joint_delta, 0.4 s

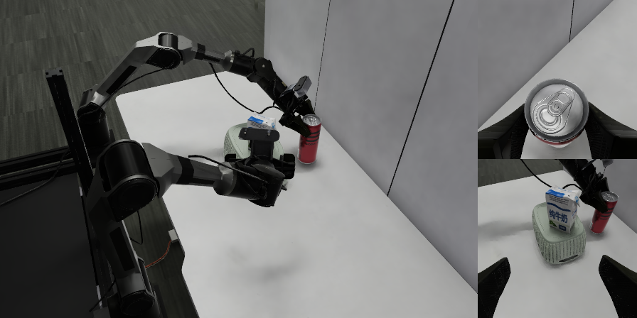R joints 1 90 -53 71 57 -110, 328 -130 230, 29 82 -49, 94 -35 -2, 99. L joints -16 136 -111 -50 34 71, 571 57 121, 49 -59 -64, -77 -64 0, 56. Camera 20 -824 912, 26 70 -67, 93 -36 0

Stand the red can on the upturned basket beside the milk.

R500500500500500500501 L502477464565549421482
